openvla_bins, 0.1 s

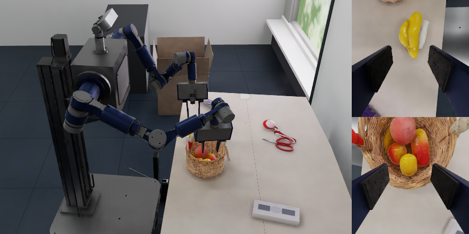R 152 143 1787, -4 64 76, 99 -5 9, 58. L 92 -8 2061, 5 96 28, -100 3 10, 49. Camera 1290, 0 -83 -56

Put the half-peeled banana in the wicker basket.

128 127 128 128 128 128 170 127 130 132 128 128 128 139
